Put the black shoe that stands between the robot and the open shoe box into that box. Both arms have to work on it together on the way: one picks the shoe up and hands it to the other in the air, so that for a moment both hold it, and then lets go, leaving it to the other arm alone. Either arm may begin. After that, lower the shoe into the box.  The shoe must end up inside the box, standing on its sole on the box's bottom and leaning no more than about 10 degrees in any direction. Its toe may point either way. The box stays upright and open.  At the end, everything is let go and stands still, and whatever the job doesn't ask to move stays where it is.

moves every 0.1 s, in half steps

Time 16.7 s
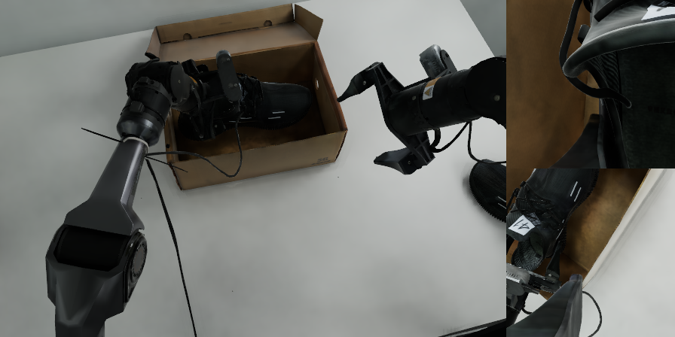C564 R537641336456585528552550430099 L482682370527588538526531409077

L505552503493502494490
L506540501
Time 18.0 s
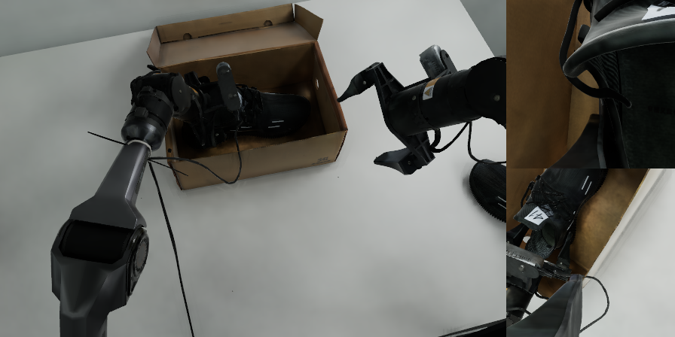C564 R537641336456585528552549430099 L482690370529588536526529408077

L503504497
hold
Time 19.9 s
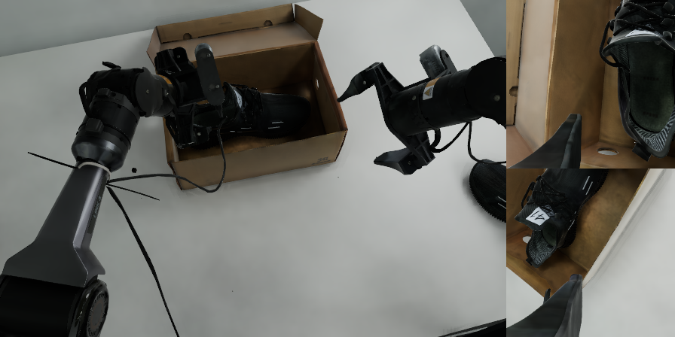C564 R537641336456585528552549430099 L476658358527581552525546415099

L469478463
L483490482
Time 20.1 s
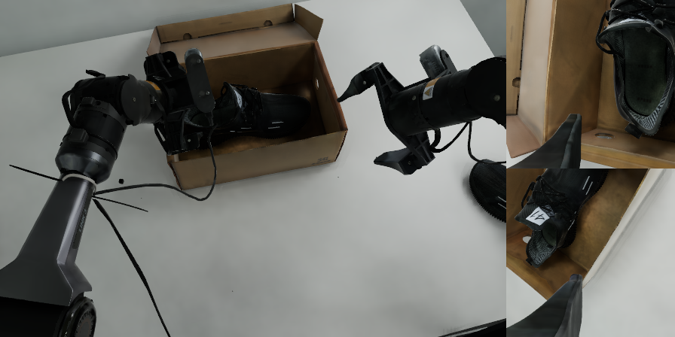C564 R537641336456585528552549430099 L474656356527581552525547415099

L495498495
hold
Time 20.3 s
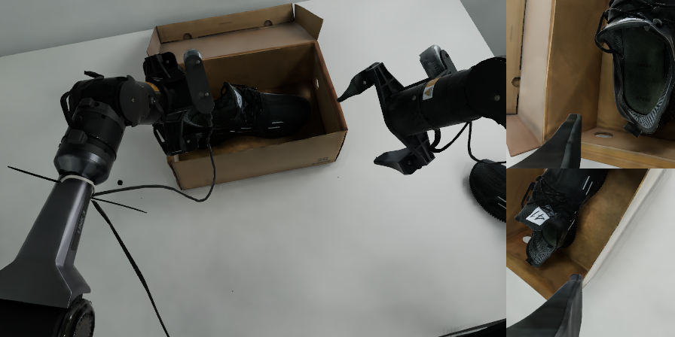C564 R537641336456585528552549430099 L474656355527581552525547415099

hold
hold
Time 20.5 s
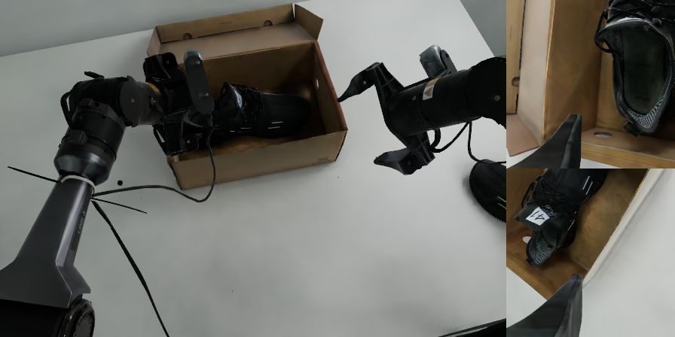C564 R537641336456585528552549430099 L474656355527581552525547415099

hold
hold
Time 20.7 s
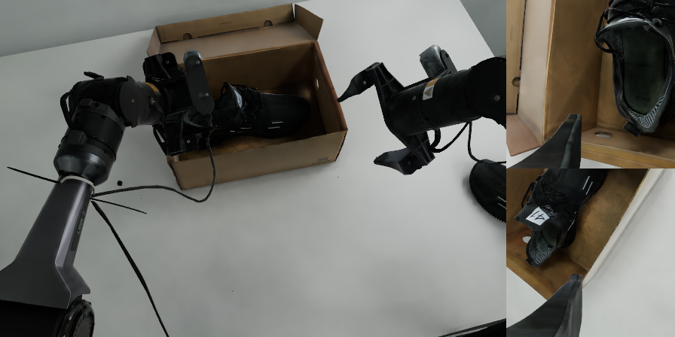C564 R537641336456585528552549430099 L474656355527581552525547415099

hold
hold
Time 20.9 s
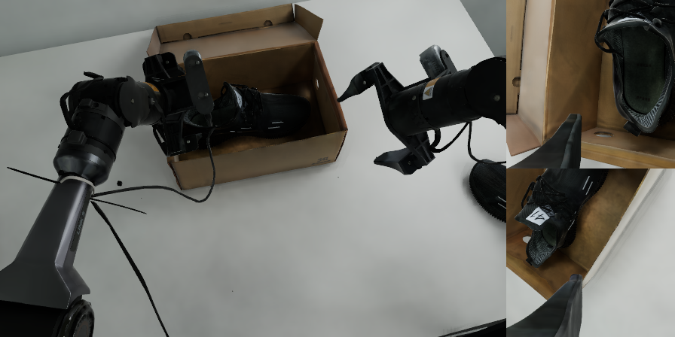C564 R537641336456585528552549430099 L474656355527581552525547415099

hold
hold
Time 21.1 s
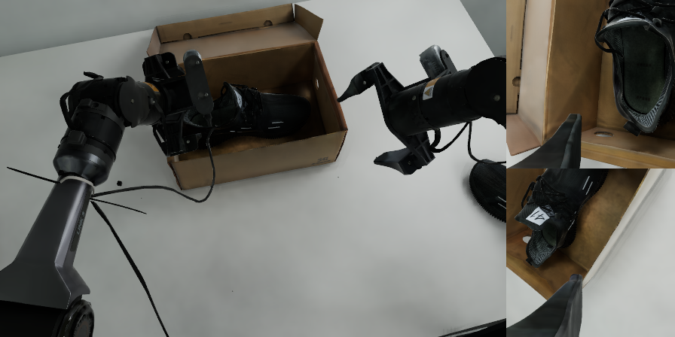C564 R537641336456585528552549430099 L473656355527581552525547415099

hold
hold
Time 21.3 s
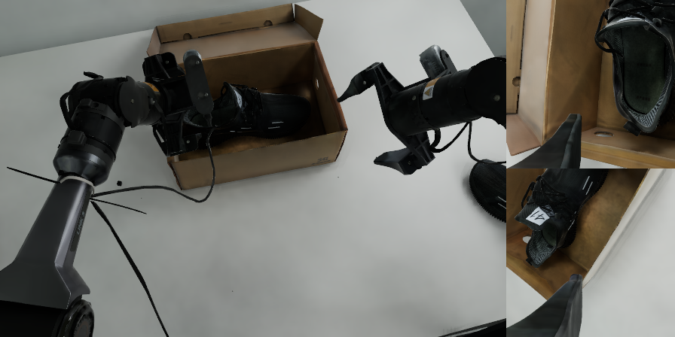C564 R537641336456585528552549430099 L473656355527581552525547415099

hold
hold
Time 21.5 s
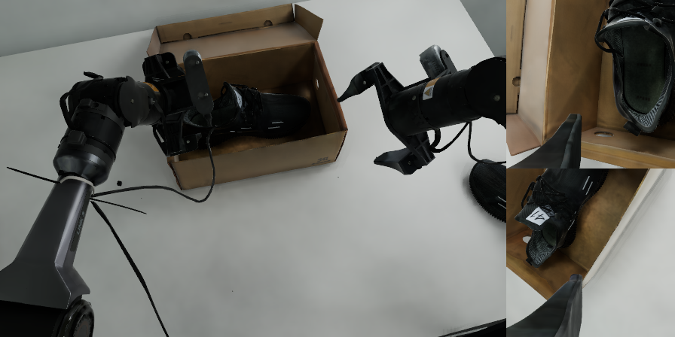C564 R537641336456585528552549430099 L473656355527581552525547415099

done
